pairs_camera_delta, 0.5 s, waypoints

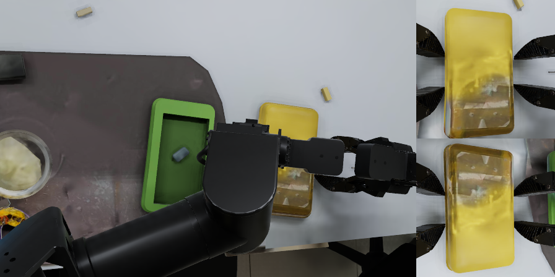R 208 45 924, -59 -1 81, 11 -99 7, 41. L 72 28 887, 10 7 99, -10 99 -6, 43. Camera 858, 27 -3 -96

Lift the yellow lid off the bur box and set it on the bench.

R: position x=-5 y=+0 z=+2 rotation rx=+0.3 ry=-1.0 rz=-0.3 grip=-1 | L: position x=+0 y=+2 z=+4 rotation rx=-0.2 ry=+0.4 rz=+0.3 grip=-2
